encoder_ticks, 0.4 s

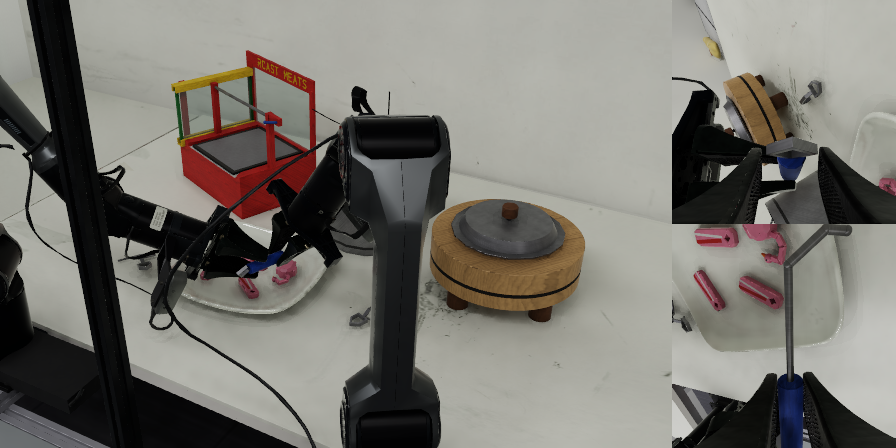R joints 34 96 -63 36 50 28, 240 -13 122, -5 53 -85, -25 -83 -50, 14. L joints -55 81 -20 6 -32 105, 199 7 124, 49 -76 -43, 5 51 -86, 34. Camera -546 -541 711, 76 42 -50, 49 -87 0
2433,3138,1331,2452,2614,2371,14,1423,2974,1818,2118,1682,3248,34

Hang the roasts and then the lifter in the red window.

2433,3138,1331,2452,2614,2371,0,1422,3001,1804,2106,1669,3257,28
